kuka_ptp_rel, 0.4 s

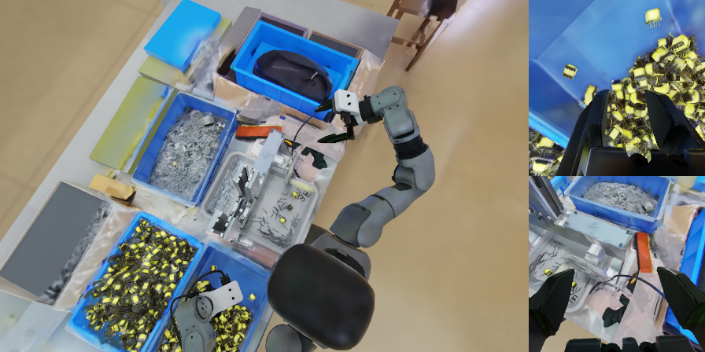R joints 38 -67 -83 -4 43 43 86, 173 -341 263, 68 43 -59, 52 -85 -3, 82. L joints -87 94 -78 -35 -12 13 -81, 184 184 109, -14 -4 -99, -81 58 10, 35. Camera 146 -6 853, 13 -23 -96, -86 -50 0

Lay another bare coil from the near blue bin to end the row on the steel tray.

L: PTP_REL {A1 0.69, A2 1.14, A3 -0.76, A4 2.23, A5 2.56, A6 -3.54, A7 -0.62}
L: GRIP(35.9)
